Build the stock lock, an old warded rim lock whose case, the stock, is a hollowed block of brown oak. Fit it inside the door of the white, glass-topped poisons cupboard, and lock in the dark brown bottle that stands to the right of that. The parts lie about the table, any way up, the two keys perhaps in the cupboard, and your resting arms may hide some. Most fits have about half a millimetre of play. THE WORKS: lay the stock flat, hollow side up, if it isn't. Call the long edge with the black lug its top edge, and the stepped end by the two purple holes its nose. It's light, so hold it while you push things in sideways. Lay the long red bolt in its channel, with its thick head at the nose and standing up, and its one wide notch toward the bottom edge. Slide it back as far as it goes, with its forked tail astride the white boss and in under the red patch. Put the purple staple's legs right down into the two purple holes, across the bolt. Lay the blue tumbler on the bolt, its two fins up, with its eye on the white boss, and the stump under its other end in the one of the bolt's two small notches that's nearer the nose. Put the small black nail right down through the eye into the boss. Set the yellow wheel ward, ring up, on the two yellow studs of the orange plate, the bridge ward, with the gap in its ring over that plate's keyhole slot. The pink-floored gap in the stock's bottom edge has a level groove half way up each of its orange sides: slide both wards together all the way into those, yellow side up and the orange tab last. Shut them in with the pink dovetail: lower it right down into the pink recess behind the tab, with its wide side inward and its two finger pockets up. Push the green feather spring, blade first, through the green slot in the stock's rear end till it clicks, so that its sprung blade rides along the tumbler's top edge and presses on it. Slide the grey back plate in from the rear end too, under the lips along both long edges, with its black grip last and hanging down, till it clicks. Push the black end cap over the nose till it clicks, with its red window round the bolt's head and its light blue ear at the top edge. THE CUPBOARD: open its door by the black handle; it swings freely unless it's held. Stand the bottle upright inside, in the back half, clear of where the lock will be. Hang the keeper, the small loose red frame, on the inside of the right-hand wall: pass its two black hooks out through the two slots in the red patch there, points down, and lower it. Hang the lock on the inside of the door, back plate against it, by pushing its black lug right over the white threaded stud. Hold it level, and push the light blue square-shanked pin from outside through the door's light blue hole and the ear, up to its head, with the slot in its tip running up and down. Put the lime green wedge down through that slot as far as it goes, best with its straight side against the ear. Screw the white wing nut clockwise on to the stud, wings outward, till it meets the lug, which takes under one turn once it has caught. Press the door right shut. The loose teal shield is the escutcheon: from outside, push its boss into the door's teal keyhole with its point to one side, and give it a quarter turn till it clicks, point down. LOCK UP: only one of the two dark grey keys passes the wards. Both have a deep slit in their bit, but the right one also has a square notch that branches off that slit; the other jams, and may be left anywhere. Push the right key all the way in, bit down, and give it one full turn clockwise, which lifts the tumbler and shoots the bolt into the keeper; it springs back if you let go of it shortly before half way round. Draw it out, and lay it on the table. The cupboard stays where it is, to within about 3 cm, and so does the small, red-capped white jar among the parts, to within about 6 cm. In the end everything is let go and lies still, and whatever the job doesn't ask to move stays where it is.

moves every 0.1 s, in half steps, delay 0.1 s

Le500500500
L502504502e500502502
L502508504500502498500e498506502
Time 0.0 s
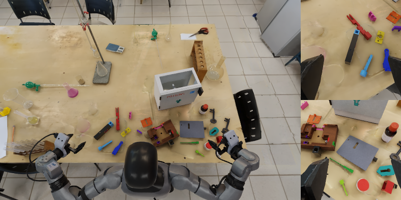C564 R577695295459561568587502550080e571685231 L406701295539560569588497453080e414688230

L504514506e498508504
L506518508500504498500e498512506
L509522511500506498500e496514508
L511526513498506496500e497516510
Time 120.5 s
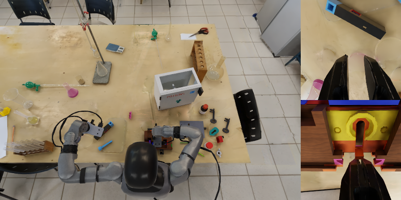C564 R507750316499597526400500500002e551690294 L414721314502597526467525409019e413675255

hold
hold
R500496498 L534514526490496497500
R500490496 L565528552482492493500
R500468494 L590536571475486489500
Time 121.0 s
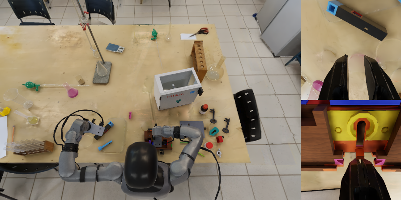C564 R507750315500597526400500500002e551689294 L418722317503597523467522408019e413676259

R498446494 L588536569475480491500
R528436498496518506500 L586534567478474495500
R562436504495536512500 L588534565480474497500
R594442500493552516500 L582532563484468501500
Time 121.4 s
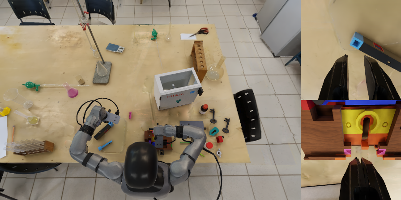C564 R512743314502597523400501505002e555685291 L436730329506600508474509404019e420678280

R602448498493556518500 L586532563486468503500
R608452497495562518500 L588532561492468504500
R604454498497562520500 L578530561496462508500
R606454498501564520500 L553528545500472506500
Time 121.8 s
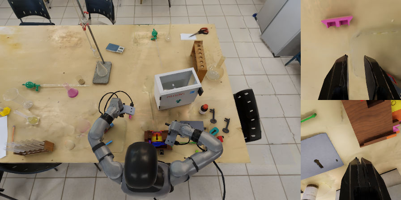C564 R533734312503598517409495541002e567676277 L455737340504600499488500401019e435683296

R612454497505568518500 L526524530502480506500
R614454497507568518500 L497510518504486504500
R614454497509568517500 L497500514504494504500
R620452497513572517500 L493494510504498504500
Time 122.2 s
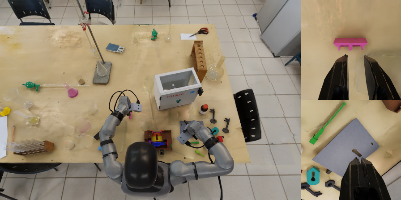C564 R554727309501599517433488573002e571669261 L462743343503600498499498400019e446688301

R624454493513574515500 L494494508
R614458491513568513500 L494492506e502484500
R606462494515560511500 L494492506e502482500
R570474498512540507500 L496490504
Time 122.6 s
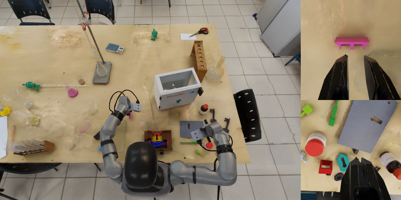C564 R573720307502598522468480593002e570666252 L461743343502600498499498400019e447688301

R538484502508522504500 L498486508
R514492505504508502500 L500488508
R512492505504506500500 L498492506
R510494505504506500500 L498496504
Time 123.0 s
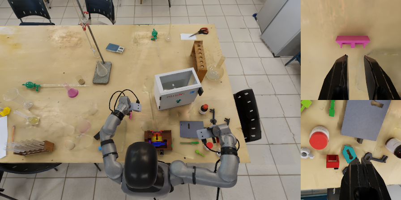C564 R579719306502597524479477595002e570665250 L461742344501600499499499400019e447686301

R508494506504506500500
R508494506504504500500
R506496504
R502496502
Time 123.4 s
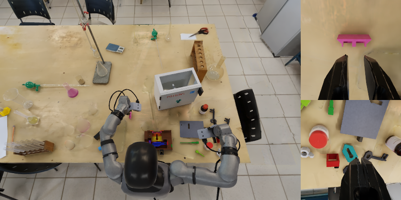C564 R580718306502597525481476595002e570665250 L461742344501600500499500400019e447686301

hold
hold
hold
hold
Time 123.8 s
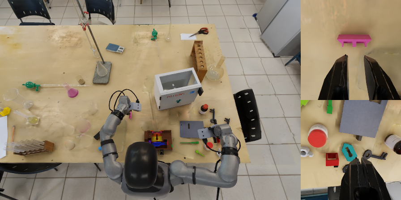C564 R580718307502597526481475595002e570665250 L461742344501600500499500400019e447686301

L500512500
L498524500
L498536500
L494546494
L494542494
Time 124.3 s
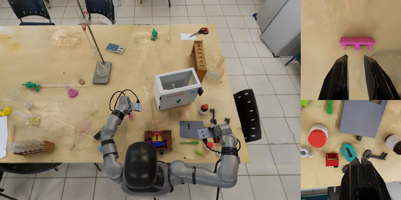C564 R580718307502597526481475595002e570665250 L462745345501600501499501400019e448687301

L494538494
L496532494
L496526494
L496520494
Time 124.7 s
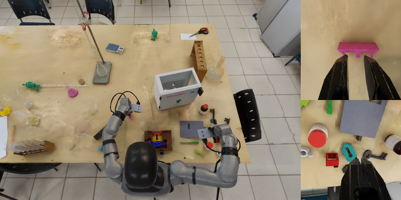C564 R580718307502597526481475595002e570665250 L462749345501600501499501400019e449690301

L496516492
L494514492
L495514490
L493514490
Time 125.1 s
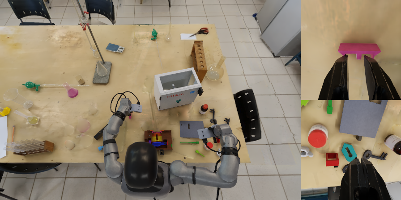C564 R580718307502597526481475595002e570665250 L462749346501600501499501400019e450691301

L493514490
L494508494
L496504498
hold
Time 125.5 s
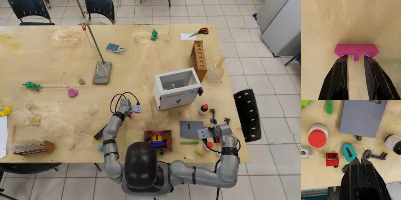C564 R580718307502597526481475595002e570665250 L461751345501600500499500400019e449691301

hold
hold
L500500500500500502481
L500500500500500502481
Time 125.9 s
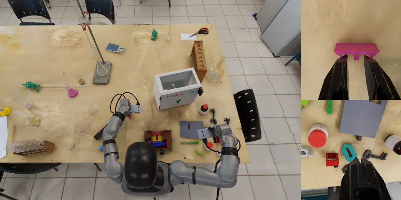C564 R580718307502597526481475595002e570665250 L461751345501600500499500400013e449691301

L500500500500500502494
L502500500500500500495
L502500500500500500495
L502500500500500500495
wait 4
L502494498
L502488498
